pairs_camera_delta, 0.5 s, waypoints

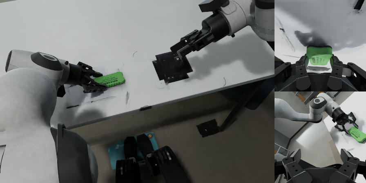R 118 -120 673, -85 52 11, -6 -31 95, 85. L -146 -43 882, 70 14 70, -35 -79 51, 47. Camera 769, 0 -51 -86

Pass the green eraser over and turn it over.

R: position x=+9 y=+6 z=-37 rotation rx=-13.4 ry=+2.9 rz=+0.5 grip=+1 | L: position x=-1 y=+4 z=+13 rotation rx=+1.9 ry=-0.4 rz=-0.8 grip=-39
